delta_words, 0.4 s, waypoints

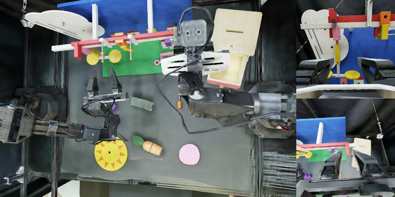R -12 556 172, -3 65 76, 100 0 3, 35. L -312 661 128, -7 -14 99, 100 2 8, 50. Camera 875, -23 97 5, 97 23 0

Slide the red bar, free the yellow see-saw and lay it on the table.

R left 1 away 1 tipaway 0 close 1 L left 25 down 19 away 11 tipaway 2 cw 2 tipright 1 open 1
